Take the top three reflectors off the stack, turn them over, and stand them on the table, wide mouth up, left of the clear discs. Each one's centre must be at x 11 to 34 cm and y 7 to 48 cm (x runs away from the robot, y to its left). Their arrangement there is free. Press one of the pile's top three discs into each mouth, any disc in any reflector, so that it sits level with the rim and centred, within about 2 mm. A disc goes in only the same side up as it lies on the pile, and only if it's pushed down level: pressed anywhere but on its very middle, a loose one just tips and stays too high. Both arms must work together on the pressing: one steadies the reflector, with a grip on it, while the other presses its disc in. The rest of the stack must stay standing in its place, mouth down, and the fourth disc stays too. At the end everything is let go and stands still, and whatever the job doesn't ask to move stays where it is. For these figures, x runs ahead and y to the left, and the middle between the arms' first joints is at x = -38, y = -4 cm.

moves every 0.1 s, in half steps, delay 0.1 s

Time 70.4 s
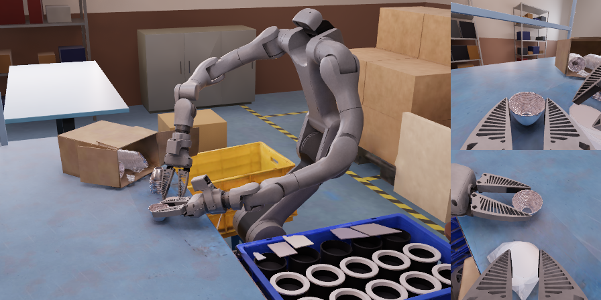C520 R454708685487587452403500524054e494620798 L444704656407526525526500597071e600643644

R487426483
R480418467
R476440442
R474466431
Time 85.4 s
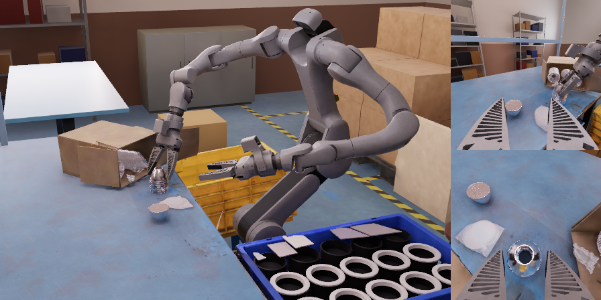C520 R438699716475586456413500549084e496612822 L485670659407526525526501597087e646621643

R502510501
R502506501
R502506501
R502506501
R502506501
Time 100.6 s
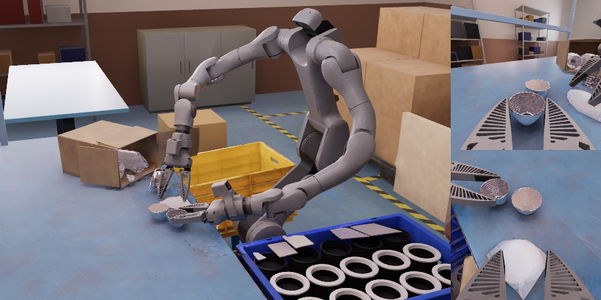C520 R454709686487587452403500525083e494621799 L461703644407526525526500597071e612637639

L501504498
hold
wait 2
R500500500500500500493
R500500500500500500493
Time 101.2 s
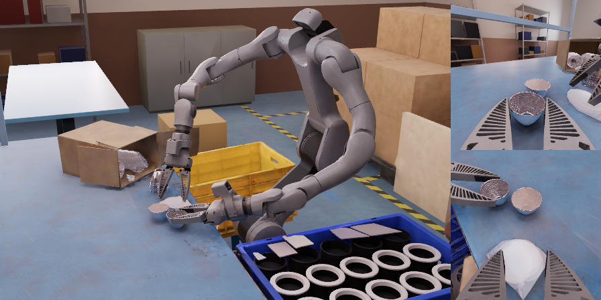C520 R454709686487587452403500525081e494621799 L461704644407526525526500597071e612637639

R500500500500500500486
R500500500500500500486
R500500500500500500486
R500500500500500500486
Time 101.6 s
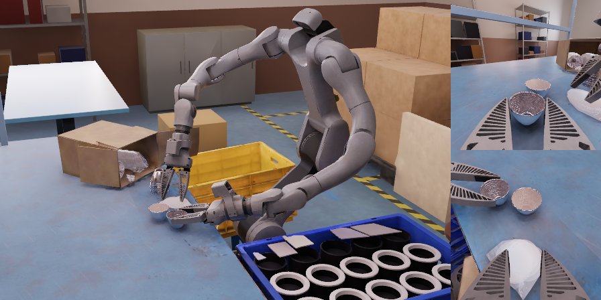C520 R454709686487587452403500525059e494621799 L461704644407526525526500597071e612637639

R500500500500500500489
R500500500500500500490
R500500500500500500493
R500500500500500500493
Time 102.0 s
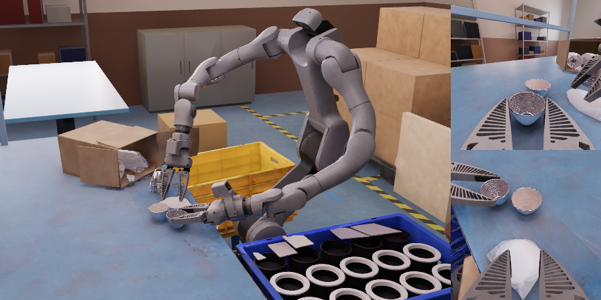C520 R454709686487587452403500525057e494621799 L461704644407526525526500597071e612637639

hold
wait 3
R500474500
R500448500
R499424480
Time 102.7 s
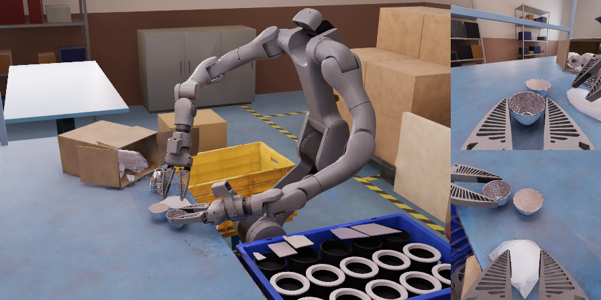C520 R455705685488587452403500525057e493620798 L461704644407526525526500597071e612637639

R501420462
R510446438
R512474428
R515486429
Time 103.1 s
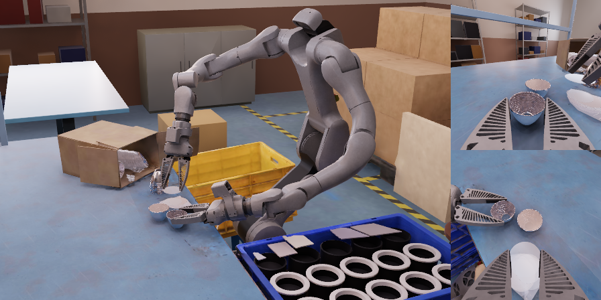C520 R455695676487587452403500525057e491617790 L461704644407526525526500597071e612637639

R515488429
R516490427e501484434
R517492430e502480437
R510486425
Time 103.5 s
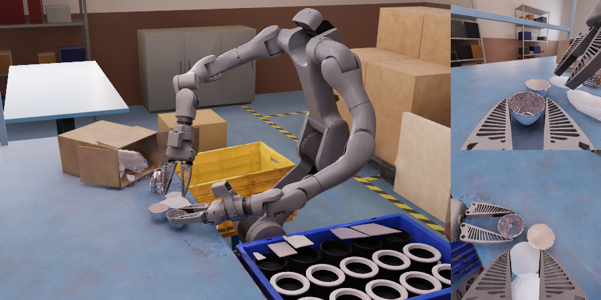C520 R458694664488587452403500525057e492615778 L461704644407526525526500597071e612637639

R512490428
R515494435
R511494453
R509504465
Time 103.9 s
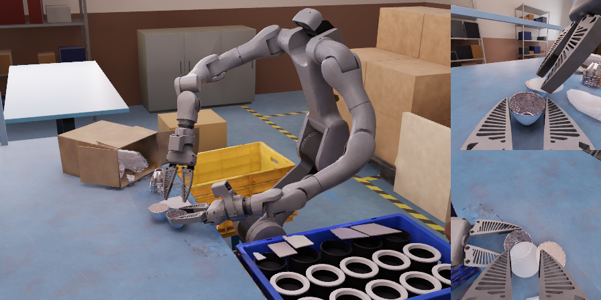C520 R461693651488587452403500525057e495613766 L461704644407526525526500597071e612637639

R504512472
R505512474
R506508479
R504506482
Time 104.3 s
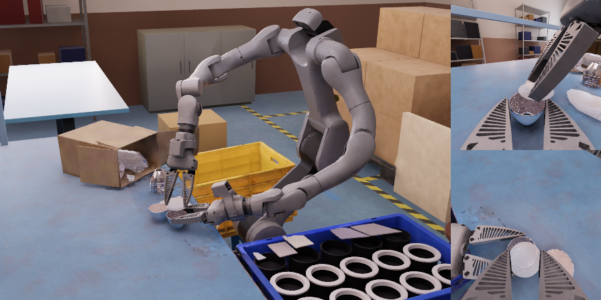C520 R461696647487587452403500525057e497612761 L461704644407526525526500597071e612637639

R503506486
R502506488
R502504488
R502504488
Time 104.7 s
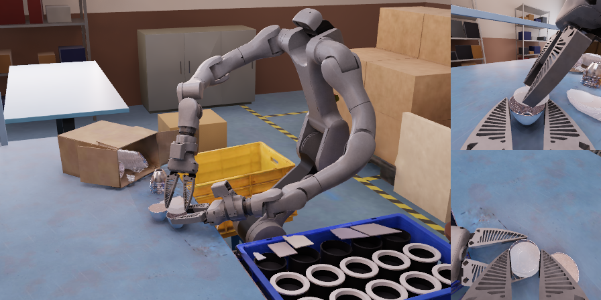C520 R462697645487587452403500525057e498613759 L461704644407526525526500597071e612637639

R502504488
R501502492
R499498496
hold
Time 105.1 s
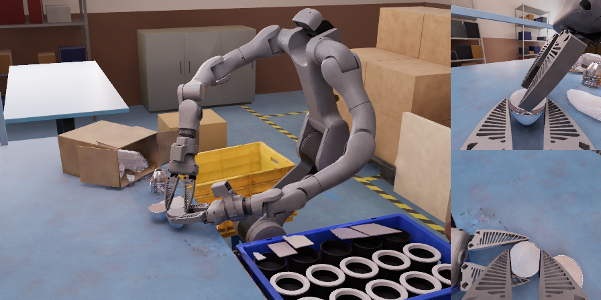C520 R462698643488587452403500525057e499613757 L461704644407526525526500597071e612637639

hold
hold
R501498498500500500516
R501498498500500500516
R500500500500500500511
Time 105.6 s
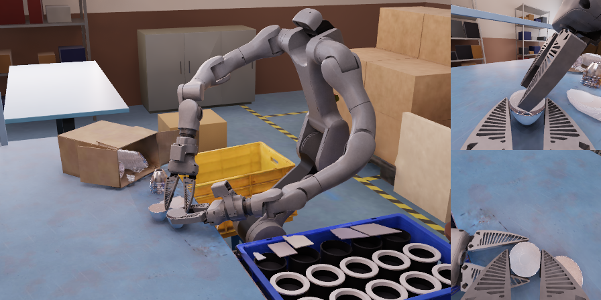C520 R462698643487587452403500525065e499612757 L461704644407526525526500597071e612637639

hold
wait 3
R500494500
R500488500
R500488500
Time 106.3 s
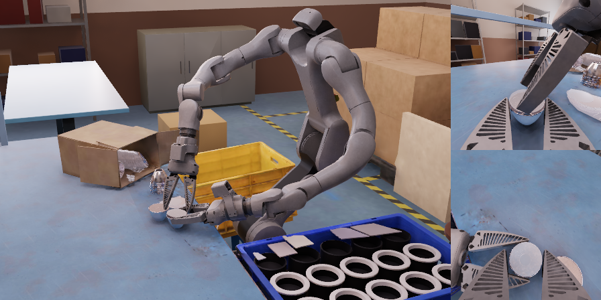C520 R462697642487587452403500525070e499612757 L461704644407526525526500597071e612637639

R499494502
hold
hold
hold
hold
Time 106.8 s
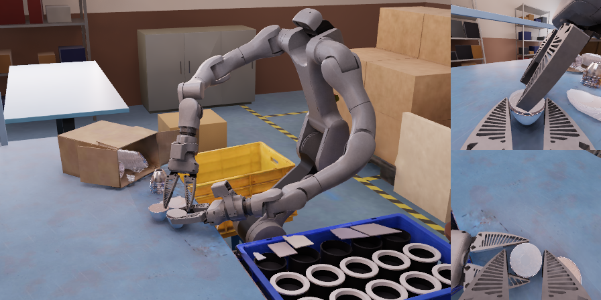C520 R462697643487587452403500525070e499612757 L461704644407526525526500597071e612637639

hold
hold
R498500499500500500460
R494500498500500500460
R496502499500500500460
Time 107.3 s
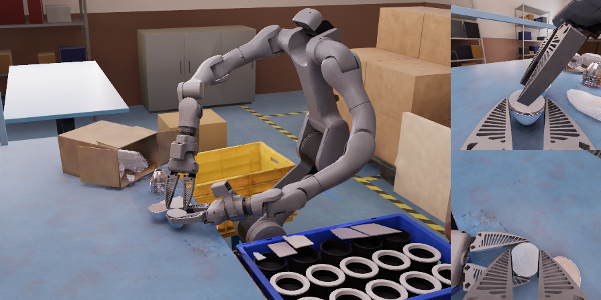C520 R461696643488587452403500525027e499612757 L461704644407526525526500597071e612637639

R501504498499500502473
R501508498499500502482
R503512499
R500512500
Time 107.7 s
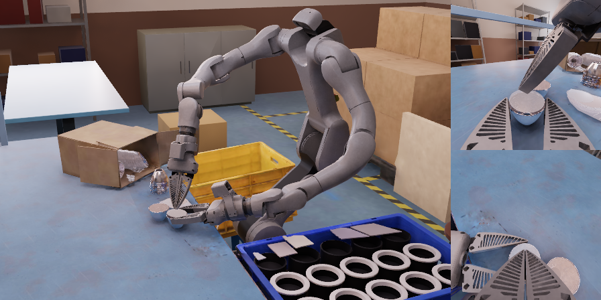C520 R461696642487587452403500525000e499612757 L461704644407526525526500597071e612637639

R502514501
R504514499
R504516499
R504514499
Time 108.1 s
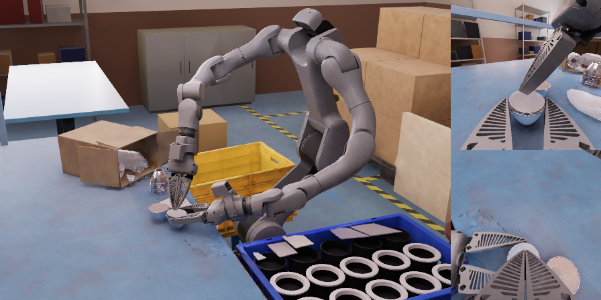C520 R461698643486587452403499526000e499612757 L461704644407526525526500597071e612637639

R505514498
R505514498
R505512498
R505512498
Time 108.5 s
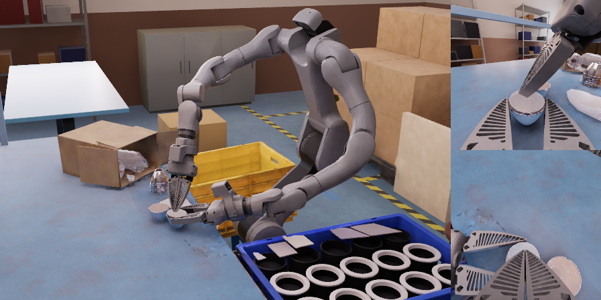C520 R461699643486587452403499526000e499613757 L461704644407526525526500597071e612637639

R505514498
R507514498
R507514498
R504512499
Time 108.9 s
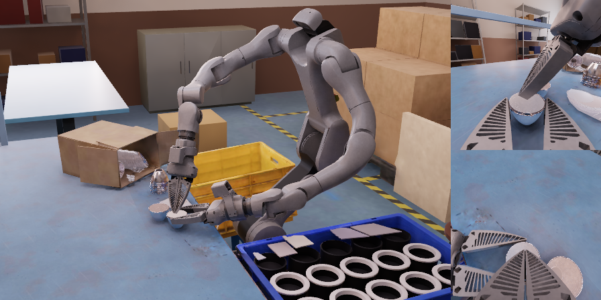C520 R461700643486587452403499526000e500613757 L461704644407526525526500597071e612637639

R504512499
R505514498
R505514498
R500500500
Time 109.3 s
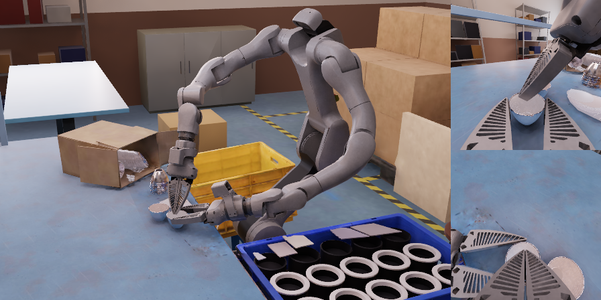C520 R461701642486586452403499526000e500613756 L461704643407526525525500597071e612637639

R500500500
R502500501
hold
R502488501
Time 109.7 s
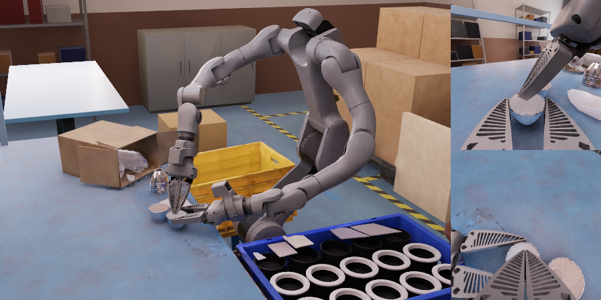C520 R461701642487586451403500526000e500613756 L461704643407526524525500597071e612637639

R499474502
R498480499
R497494501
hold
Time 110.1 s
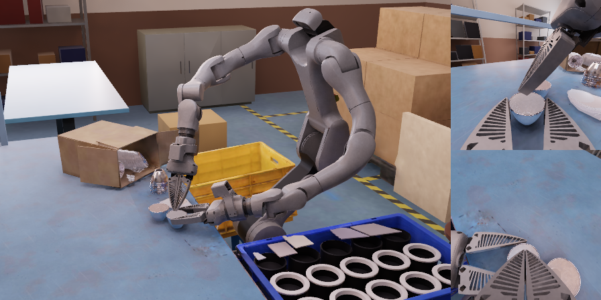C520 R461698642487586452403499525000e499612757 L461704643407526524525500597071e612637639

hold
R495478519500502500540 L500500500499500502518
R492456540500504500540 L499500502499500502518
R490466539500502500540 L499496502499500502511
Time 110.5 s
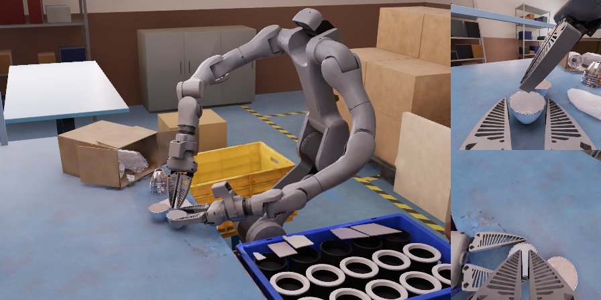C520 R460692645486586451404499527034e497612760 L462704643407527524525500597086e612637639

R486482550500504500540 L500494500
R484484562500506500540 L498496499
R484490567503506499526
R483500570503506499511 L512496496
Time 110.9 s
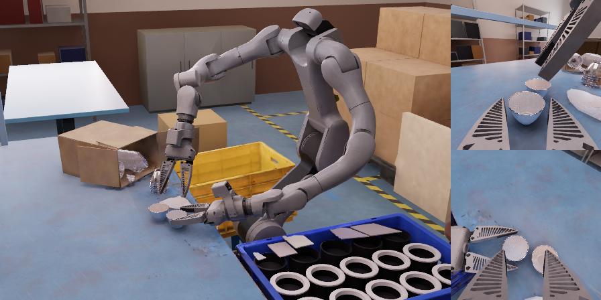C520 R457687654484586451404499529079e493612769 L461704643407526525525500597087e612637639

R481504574500508500500e481504570 L522492493
R483508570501508498500e483500568 L525492494
R473504569502508501500 L532486495
R473500569499508502500 L539480493
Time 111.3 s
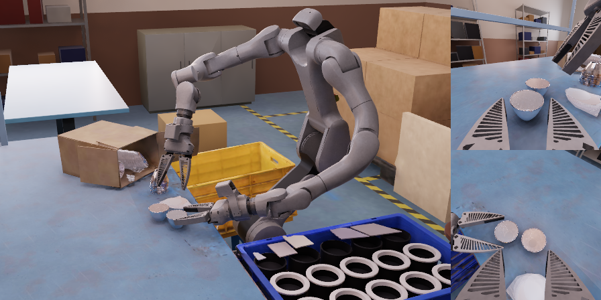C520 R454687667483587453406500534085e490613781 L465702642407526524525501597087e616636639

R478504566500506500500 L539482493
R481510570501506498500 L532468499
R481506570501508498500 L528452504
R484508567501508498500e498490563 L528456510503500497500
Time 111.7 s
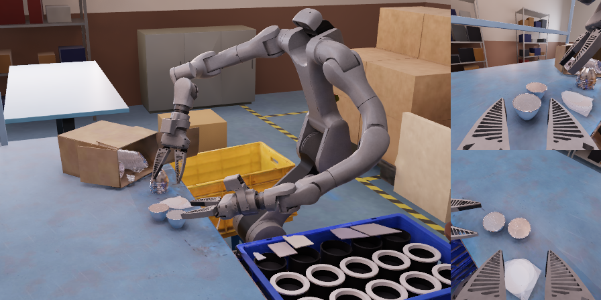C520 R449686680480586453407499538085e489613793 L471695641406525524525501597087e623631637

R481508570500508500500e500486564 L529462526510500495500
R472500571499508502500 L531460539517500494500
R476500566500506500500 L530466541517502494500
R481504563499506497500 L531468543517502494500
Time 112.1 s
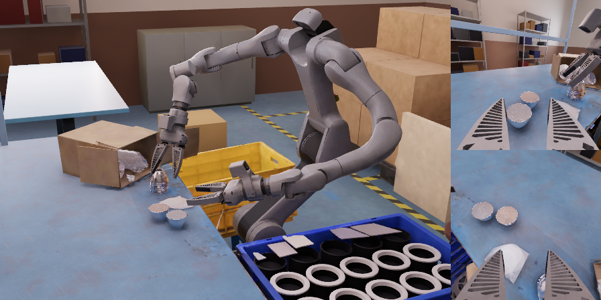C520 R445687694478587455409499542085e490612805 L476684645406524526525493597087e632625636

R480504565500508500500 L529466543517500494500e540482513
R479506563500508500500 L527472542515500493500e536486513
R490506539 L519488530510500495500
R491504531 L517490523510500497500
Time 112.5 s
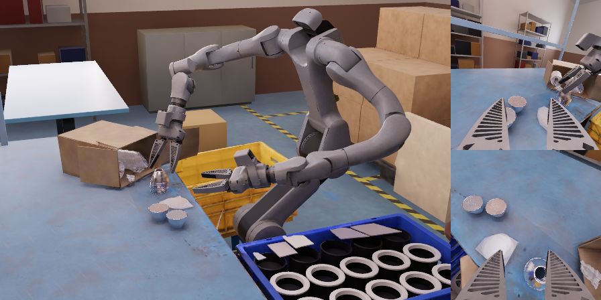C520 R442687706477587456411499546085e492610814 L480676652407524528525483595087e638621637

R492502529500504500500 L514484520510500497500
R491504531 L514486520508500495500
R496504524 L513492517508500496500
R496504518 L512496515507500498500
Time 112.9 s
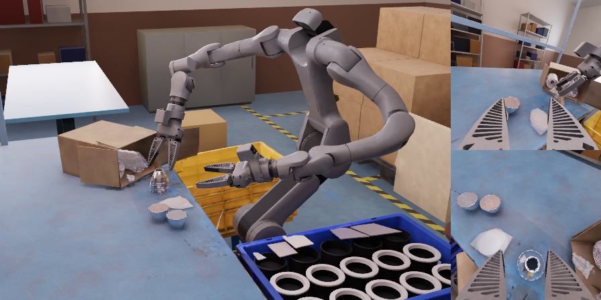C520 R440687712476587457412499548085e493609819 L483673656407524530524478594087e641619638

R495502513498502499500 L507494511505500498500
R496502511 L505494510
R498504510 L507496509503500497500
R497504509 L507496509505500498500
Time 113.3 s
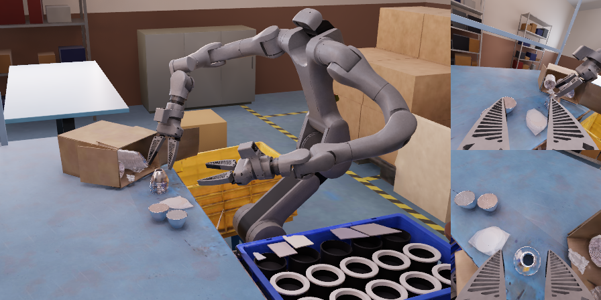C520 R439687715476587457413500548085e494609821 L484671658408524530524475594087e643619638

R497504509500502500500e500490511 L505498508
R497502508e500490511 L504498506505500498500
R495496502 L503500503
L503502503
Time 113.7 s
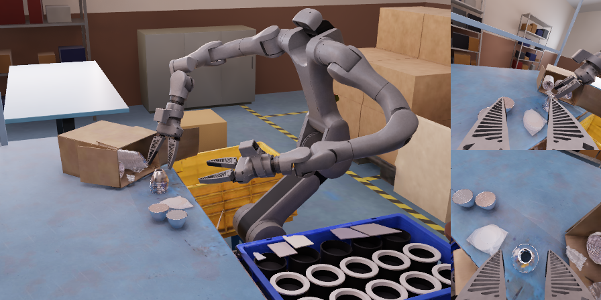C520 R438687717475587457413499549085e494607823 L485670659408523531524473593087e643618639

L503504503
L502504501
hold
hold
hold
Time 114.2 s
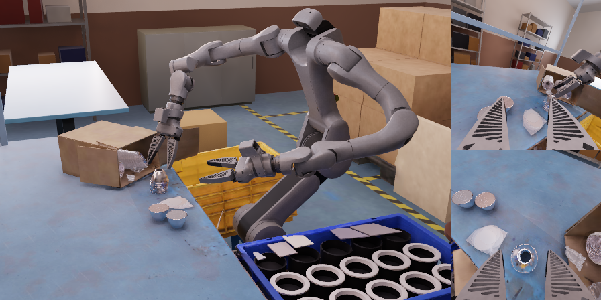C520 R438688717475587457413500549085e494607823 L485670659408524531524473593087e644618639

hold
hold
R501524498
R501544498
R504552499
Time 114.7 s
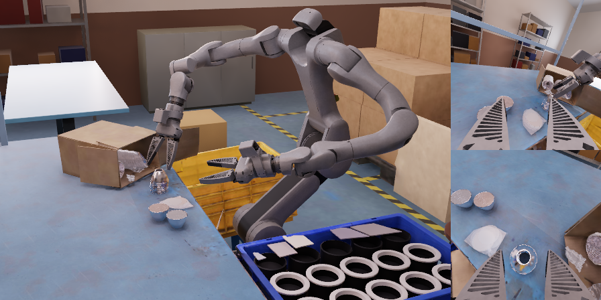C520 R438690717474586457413499549085e494608823 L485670659408524531524472593087e644618639

R507532498
R507526498
R505528498
R505530498
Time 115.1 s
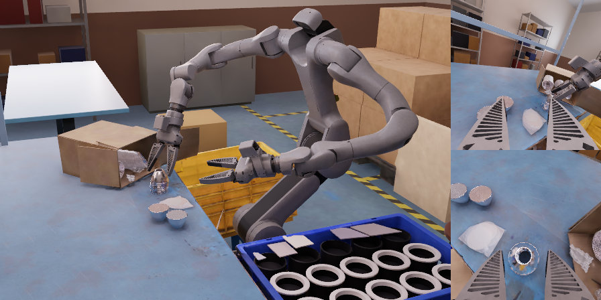C520 R438696717475586457413499549085e495610823 L485670659408524531524472593087e644618639

R505524498
R504520499
R504518499
R504518499
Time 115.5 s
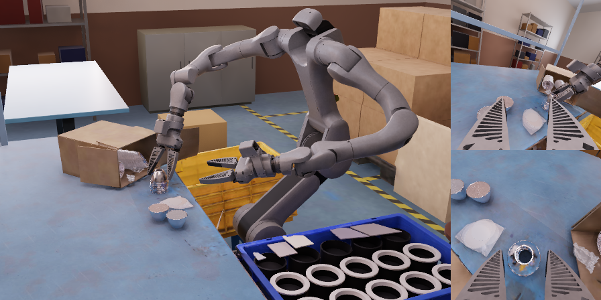C520 R438699717475586457413499549085e496612822 L485670659408524531524472593087e644618639

R505518498
R505518498
R504514499
R504510499
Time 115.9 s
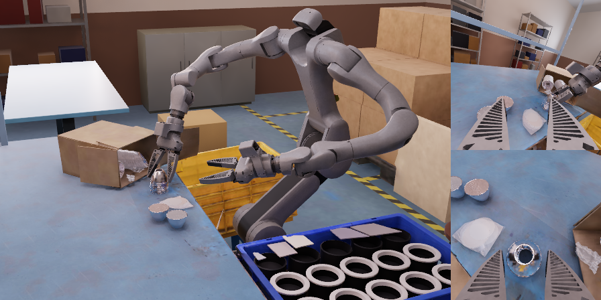C520 R438702716475586457413499549085e496613822 L485670659408524531524472593087e644618639

R503506499
R503506499
R504504499
R504504499
R502504501
hold
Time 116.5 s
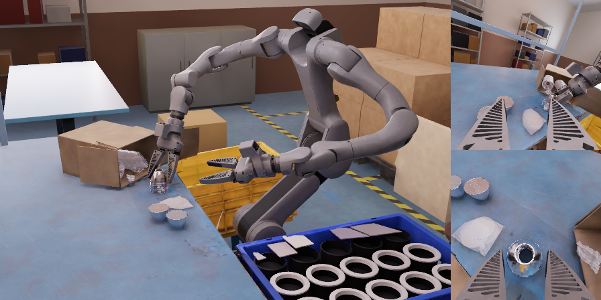C520 R438703716475587457413500549085e497613822 L485670659408524531524472593087e643618639

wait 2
R500500500500500500495 L494494504514500497500
R500500500500500500495 L489490507530498494500
R500500500500500500491 L487488506537498492500
R500500500500500500491 L486490508537500492500
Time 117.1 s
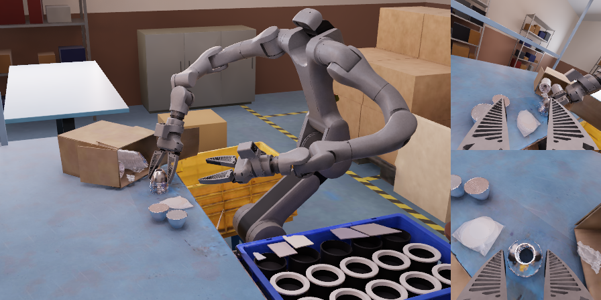C520 R438703716475587457413500549077e497613822 L484669660408521534521454586087e642619638

R500500500500500500491 L486490508535500492500
R500500500500500500491 L486488508537500492500
R500488500500500500491 L486488508537500492500
R498474499500500500491 L485490507537500492500
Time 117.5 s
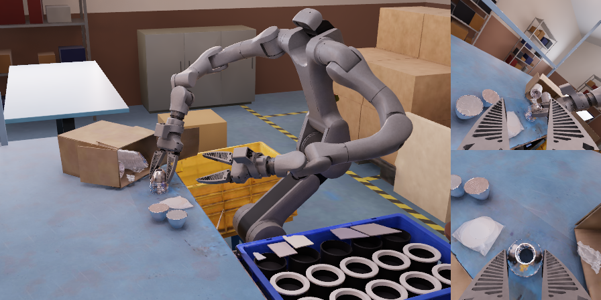C520 R439703716475587457413500549070e496613822 L481667662409518539518434573087e639622638

R496454499500500500495 L485490507534500493500
R489438500499502502495 L485490505534498493500
R490426498486496508495 L485490505537498492500
R493420495472492511506 L485492507537500492500
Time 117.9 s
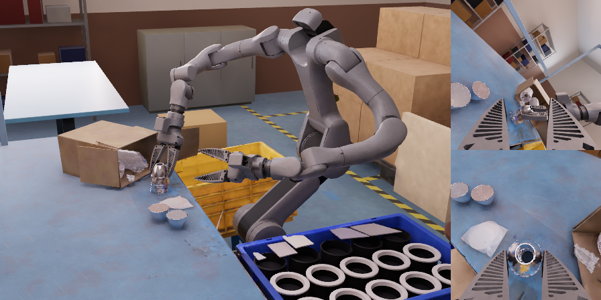C520 R439694715476586455413501548070e496611823 L479665664410511542514416553087e635625638

R493450502480496508500 L490494505521500495500
R503462492482496508500 L490494503521500495500e488520509
R510446467472492511500 L487492506531500492500e483524511
R508462479480496508500e529508532 L489494502520498497500
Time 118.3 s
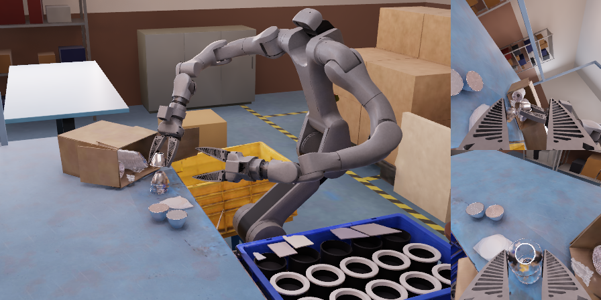C520 R440681711473573437409503542070e502609834 L476663665410506544508405531087e632628639

R511472476480496508500e529514526 L490494505520500497500
R524472458471490509500 L487494506532500493500
R517478470479494505500 L490496505521500495500
R514478469480496508500 L490496505520500497500
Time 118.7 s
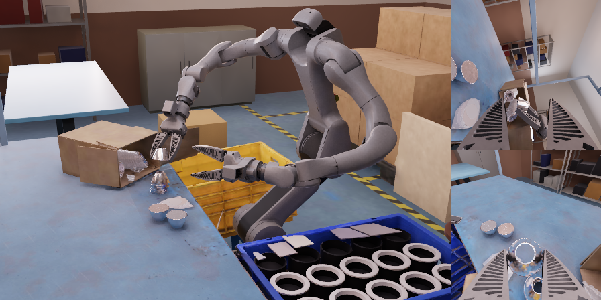C520 R443676704472561426408504538070e508611839 L475662666410502544505401515087e629632640

R519470449472492511500 L487494506530498494500
R517482464479494505500 L490498505521498495500
R519484464479494505500 L490496505521500495500
R523472449471490511500 L487496506532500493500
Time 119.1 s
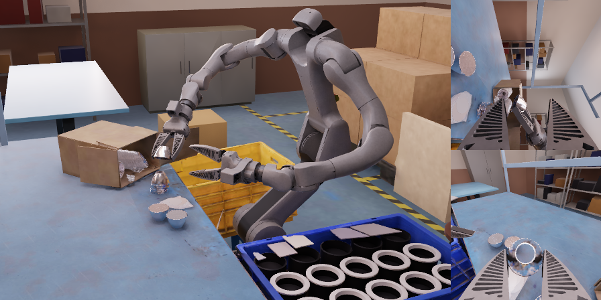C520 R445671697472548417406504534070e511614840 L473661667410498543502400499087e627634641

R519484464481494506500e518536492 L490498505521500495500
R518484462479494505500e518542485 L490498505521500495500
R527480448471490509500 L487494506530500494500
R520484463479494505500 L492500505521500495500
